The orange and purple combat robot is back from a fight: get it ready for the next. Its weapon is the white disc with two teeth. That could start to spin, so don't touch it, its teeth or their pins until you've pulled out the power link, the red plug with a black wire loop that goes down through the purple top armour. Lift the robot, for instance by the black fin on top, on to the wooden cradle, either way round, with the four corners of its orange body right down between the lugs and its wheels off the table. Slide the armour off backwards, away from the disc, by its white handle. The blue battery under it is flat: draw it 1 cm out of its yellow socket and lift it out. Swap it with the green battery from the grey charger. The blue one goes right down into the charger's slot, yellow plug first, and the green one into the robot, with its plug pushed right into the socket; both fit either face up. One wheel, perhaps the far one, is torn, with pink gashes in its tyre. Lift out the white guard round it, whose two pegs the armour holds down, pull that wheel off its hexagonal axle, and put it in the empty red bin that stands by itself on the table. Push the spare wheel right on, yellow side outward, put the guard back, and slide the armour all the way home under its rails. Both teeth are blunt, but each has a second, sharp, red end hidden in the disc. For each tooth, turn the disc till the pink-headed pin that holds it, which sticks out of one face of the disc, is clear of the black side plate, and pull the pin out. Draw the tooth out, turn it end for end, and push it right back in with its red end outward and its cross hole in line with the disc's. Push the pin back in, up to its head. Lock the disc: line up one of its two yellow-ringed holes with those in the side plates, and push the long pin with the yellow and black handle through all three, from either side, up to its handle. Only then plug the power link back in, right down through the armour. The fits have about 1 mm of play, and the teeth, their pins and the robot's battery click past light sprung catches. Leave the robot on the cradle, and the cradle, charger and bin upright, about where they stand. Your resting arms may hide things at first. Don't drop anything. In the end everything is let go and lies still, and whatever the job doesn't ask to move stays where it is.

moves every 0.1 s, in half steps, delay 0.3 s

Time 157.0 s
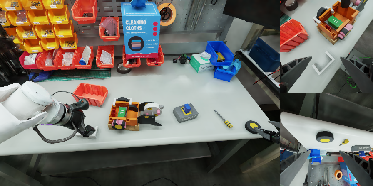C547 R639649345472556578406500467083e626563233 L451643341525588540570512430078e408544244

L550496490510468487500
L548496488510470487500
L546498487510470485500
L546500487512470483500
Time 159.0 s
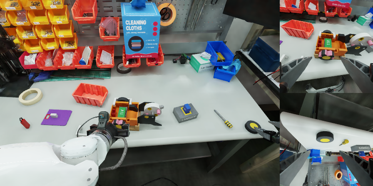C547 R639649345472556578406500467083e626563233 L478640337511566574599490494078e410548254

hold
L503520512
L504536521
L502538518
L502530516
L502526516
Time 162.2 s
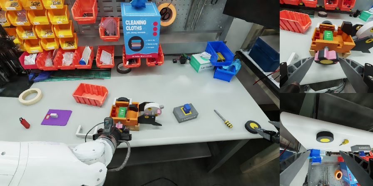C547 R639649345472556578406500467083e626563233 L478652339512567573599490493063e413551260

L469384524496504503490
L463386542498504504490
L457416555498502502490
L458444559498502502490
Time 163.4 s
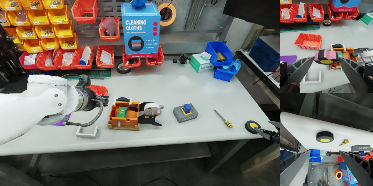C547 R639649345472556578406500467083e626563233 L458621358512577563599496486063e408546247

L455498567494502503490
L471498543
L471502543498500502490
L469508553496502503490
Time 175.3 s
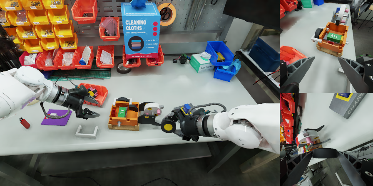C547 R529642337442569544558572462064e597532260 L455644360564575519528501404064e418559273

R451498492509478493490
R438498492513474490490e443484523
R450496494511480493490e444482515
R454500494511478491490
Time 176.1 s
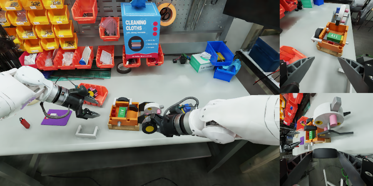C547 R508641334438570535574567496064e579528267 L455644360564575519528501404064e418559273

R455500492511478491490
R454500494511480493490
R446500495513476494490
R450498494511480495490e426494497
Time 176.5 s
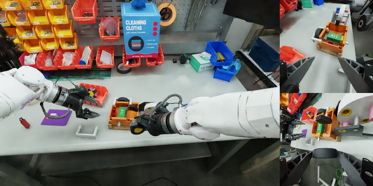C547 R498641333436570532576563513064e568526269 L455644360564575519528501404064e418559273

R462498495511484495490e419492488
R472502499511486493490
R472500499509486495490
R474500497506488497490e445502489
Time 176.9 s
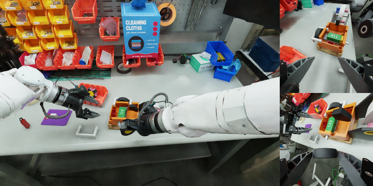C547 R488641332435570528575559529064e558526270 L455644360564575519528501404064e418559273

R478500497506492499490e435502484
R492502501504496497490
R494500503504496499490
R490498503504494499490e469504492
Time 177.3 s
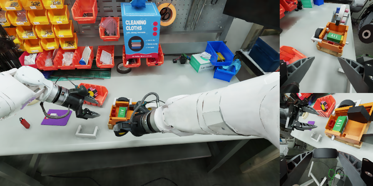C547 R483641331434570526574556538064e549526268 L455644360564575519528501404064e418559273

R486500500504492499490e461504489
R488500501504494497490
R494498501
R496498501
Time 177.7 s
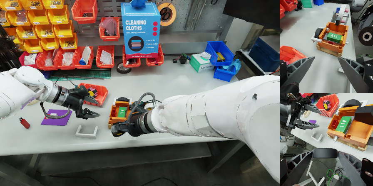C547 R480641331433570525572554543064e543527267 L455644360564575519528501404064e418559273

hold
hold
hold
hold
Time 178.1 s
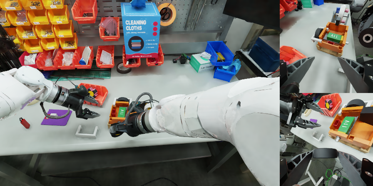C547 R479641331433570525572553544064e540527266 L455644360564575519528501404064e418559272

R499506506500512504490 L480500485499508510500
R497514510497524510490 L457500471500514518500
R497524506494530513490 L444496467501520524500
R497524506494530513490 L440496460499522526500
R500518500495518507490 L462496479498512516500
R498516502495518509490e525508525 L464494479498512516500
R499516508497522512490e530512532 L457498471498518520500
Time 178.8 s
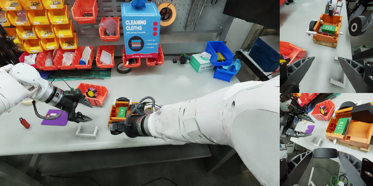C547 R479644334434565538575560528064e541528269 L444645353553584510515503401064e419556271

R498516500495518509490 L462496477500516516500
R498512500497516510490 L470498482499512512500
R498512504497516510490 L472498480497512512500
R498514500497514510490 L474496485499510512500
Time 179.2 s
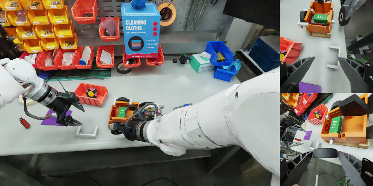C547 R479647336435562545574565517064e544530273 L437645348545589505505503400064e420554271

R496510501499510508490 L477496489499508510500
R498508498497506506490 L487498492499506506500
R498508502497510508490 L489498495499506506500
R500510504497514510490 L487496492499506506500
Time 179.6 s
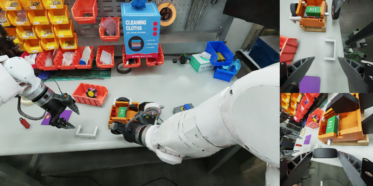C547 R478649337437558551571570509064e545533277 L432645345538592500498501400064e421552270

R498514500497516512490 L487496492499506506500
R498510502499512510490 L489496495
R496510500497510508490 L496498498
R498508504497510508490
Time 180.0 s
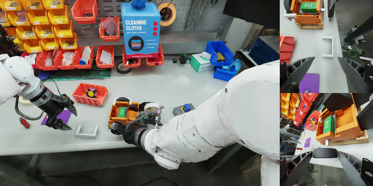C547 R478650338438555556567574502064e546535280 L429645343535594498494500400064e421552270

R498506500499506506490
hold
hold
hold
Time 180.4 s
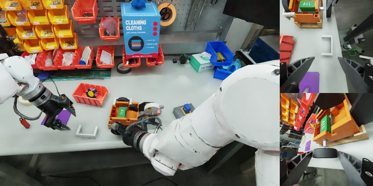C547 R478652339439552559563577497064e547538284 L429645343534594498494500400064e421552270

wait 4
R500500504
R499500508
R499498510
R501500508
R503500510
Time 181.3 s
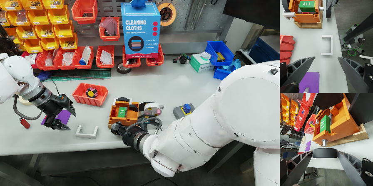C547 R477652339439552559563578497064e547539284 L429645343534594498493500400064e421551270

R502500514
R502500516
R502500516
R502502516
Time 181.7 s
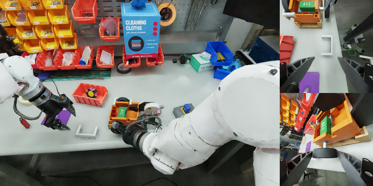C547 R477652341439552559563578497064e547539285 L429645343534594498493500400064e421551270

R502500518
R503500510
R501500504
hold
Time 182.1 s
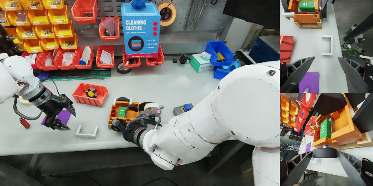C547 R477652344439552559563578497064e547539285 L429645343534594498493500400064e421551270

hold
R501502506
R501502512498502500490
R501500510
hold
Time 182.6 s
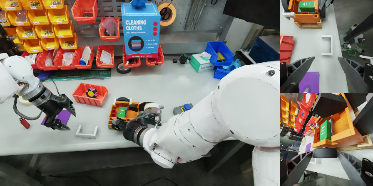C547 R478652344439552559563578497064e547539285 L429645343534594498493500400064e421551270

hold
hold
R502500502500502500514
R502500502500502500513
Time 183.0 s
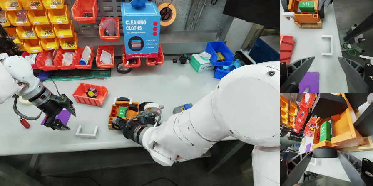C547 R477652345439552559563578496064e547540285 L429645343534594498493500400064e421551270

R502500502500500500511
hold
hold
hold
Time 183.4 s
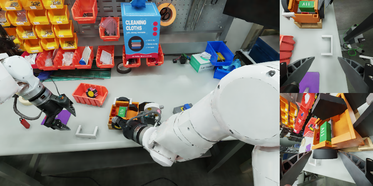C547 R478652345439552560563578496075e547540285 L429645343534594498493500400064e421551270

hold
L504524499
L508542499
L509542495
L508534497
L508530499
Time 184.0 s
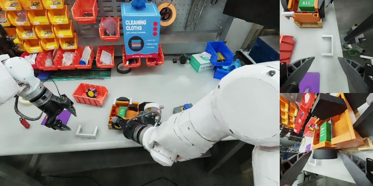C547 R478652345439552560563578496075e547540285 L430648343534594498493501400064e421552270

L508528497
L506522499
L506516499
L504516499
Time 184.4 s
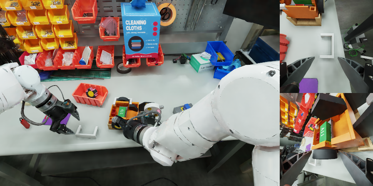C547 R478652345439552560563578496075e547540285 L431654343534594498493500400064e422554272

L504516499
L504518499
L506516499
L504512499
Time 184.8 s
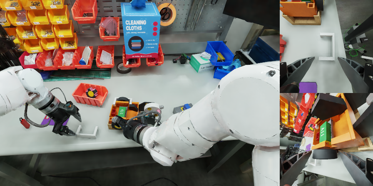C547 R478652345439552560563578496075e547540285 L432657343534594498493500400064e422554272

L502506500
hold
hold
hold
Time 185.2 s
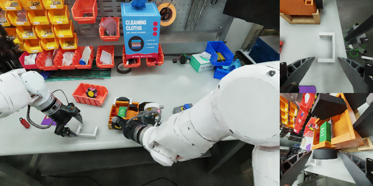C547 R478652345439552560563578496075e547540285 L433659342534594498493500400064e422555273

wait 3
L500500500500500500460
L500500500500500500460
L500500500500500500460
L500500500500500500460
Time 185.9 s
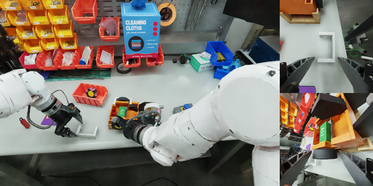C547 R478652345439552560563578496075e547540285 L433659342534594498493500400050e422555273

L500500500500500500460
L500500500500500500460
R516486482 L500474500
R533472464 L500450500
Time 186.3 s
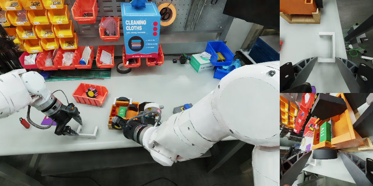C547 R478652345439552560563578496075e548539285 L433659342534594498493500400048e422555273

R545466459500502502460 L509430505
R551466464496504503460 L517426506
R548472470496504503470 L520432504
R554474486493506505489 L530444506
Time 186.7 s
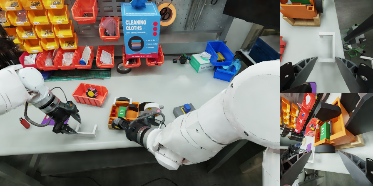C547 R483647340439552560562578495062e552535281 L433651342534594497494499400048e423552271

R564478500489508507500 L542450505
R575476511489512507500 L550450504502502500490
R551486508493508505500 L532466502
R549488510493508505500 L538476503
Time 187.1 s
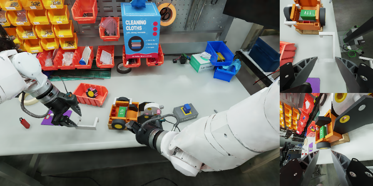C547 R494642336439553559559580488032e560529275 L439640343534594498494500400048e425547269

R559486513491508507500 L550480502
R574480519491510507500 L564474506
R551486514493508505500 L542482503
R550486518493508505500 L542492503502502500490
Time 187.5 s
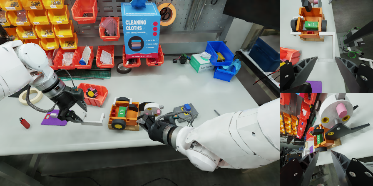C547 R505639338439554558554582480032e568527270 L447634344533594498494500400048e428543269

R558486517491508507500 L552500504
R575482527491512507500 L566500504
R548488518494508503500 L542498503
R550486520496506503500 L532506502
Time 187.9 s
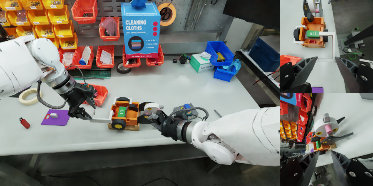C547 R516637341440555558549583472032e574526266 L457632346533594499493501400048e432541269

R558484517491508507500 L532514502
R570484525491512507500 L536518500500502498490
R546488518495508505500 L524514499
R538490515496506503500 L514512498
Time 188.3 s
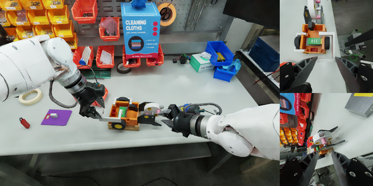C547 R525635343440556557545582465032e579525263 L464633347533594499493502400048e435540270

R535490512496504503500 L510510497
R535490514498504504500 L510508497
R527492509498504504500 L508506499
R523494509 L506506499
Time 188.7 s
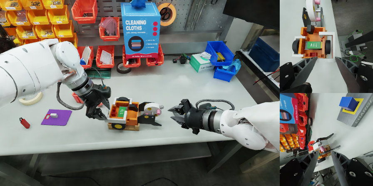C547 R536632347441557557539582458032e583526261 L469635347534594500492502400048e437541272

R515494506498502502500 L504506499
R514494504 L504502499
R513494506498502502500 L502502496
R515494506
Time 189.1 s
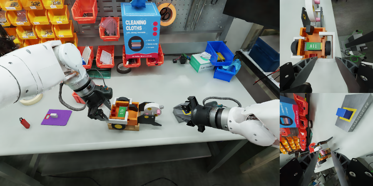C547 R540632348441557557537582456032e585526260 L470636347534594500492502400048e437541272

R515494506498504502500
R510496503
R504498502
hold
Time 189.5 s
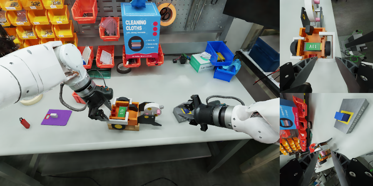C547 R543631349441557557535582454032e585526260 L470637347534594499492502400048e438541272

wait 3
L500506502
L500512502
L498516500
L498512498
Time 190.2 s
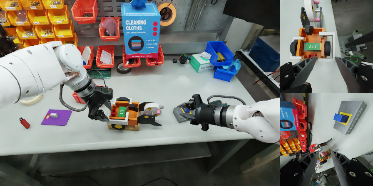C547 R543631349441557557535581453032e585526260 L470637347534594499492502400048e437541272

L498512498
L498516500
L498518498
L498514498
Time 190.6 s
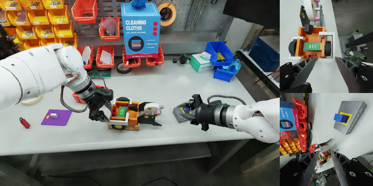C547 R543630349441557557535582454032e585526260 L470639347534594500492502400048e437542273

L498510498
L498508500
L498512500
L498516500
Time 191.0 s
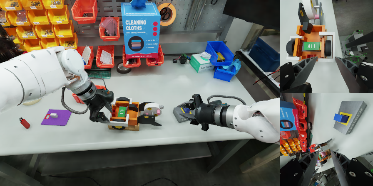C547 R543630349441557557535582454032e585526260 L470641347534594500492502400048e437543273

L498512498
L498514498
L498516500
L498512498
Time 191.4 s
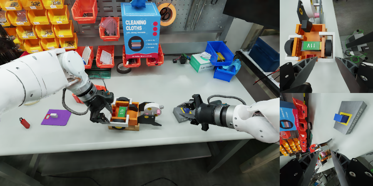C547 R543630349441557557535582454032e585526260 L470643347534594499492502400048e437543274

L498512498
L498516500
L498512500
L498512500
